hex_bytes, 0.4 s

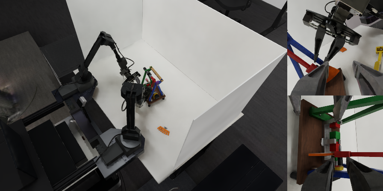R 33 1103 821, 35 52 78, 51 -81 31, 18. L -48 1099 856, 49 0 -87, -75 51 -43, 39. Camera 1231, 0 81 58, 100 0 0

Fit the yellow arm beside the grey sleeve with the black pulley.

7FB7FD7B7800800800BA68008008008008008006AA
